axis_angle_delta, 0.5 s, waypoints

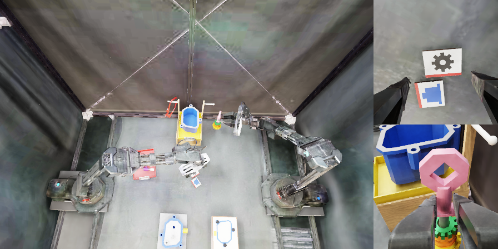R 337 -157 175, 25 94 -24, 97 -25 0, 14. L 103 -28 44, -1 2 -100, 52 -85 -2, 60. Camera -167 16 1135, 44 0 -90, 2 -100 1

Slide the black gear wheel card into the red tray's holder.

right position: 3.8 0.2 0.0; rotation: 0.05 0.96 -0.28 0.1; gripper: 0.0
left position: 0.0 0.0 0.0; gripper: 5.8
